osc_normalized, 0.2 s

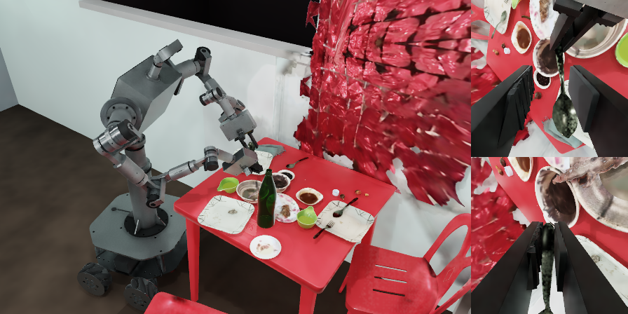R 471 10 136, 55 59 -59, -68 -8 -72, 11. L 424 47 224, 54 1 -84, -81 -25 -53, 36. Camera 893 -1480 1259, -28 78 -56, 94 34 0

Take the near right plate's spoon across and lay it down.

[0.000, 0.000, 0.000, 0.000, 0.000, 0.000, 1.00, -0.062, -0.037, -0.030, -0.054, -0.049, 0.022, 0.01]
